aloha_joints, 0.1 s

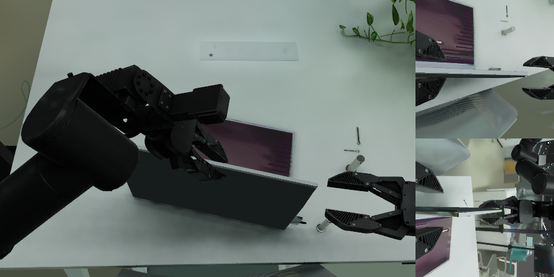R joints 21 -55 -8 -100 -43 -11 69, 367 -247 243, 23 95 -22, 97 -24 2, 51. L joints -50 23 -50 -111 -13 56 -86, 419 -50 248, -10 -59 -80, -98 19 -2, 27. Camera 145 -3 866, 47 -4 -88, -2 -100 4
[-0.865, 0.398, -0.874, -1.931, -0.224, 0.976, -1.497, 0.25, 0.360, -0.967, -0.132, -1.739, -0.755, -0.185, 1.212, 0.48]

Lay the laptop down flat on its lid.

[-0.893, 0.413, -0.889, -1.938, -0.176, 0.988, -1.489, 0.41, 0.302, -0.941, -0.055, -1.779, -0.719, -0.153, 1.157, 0.22]
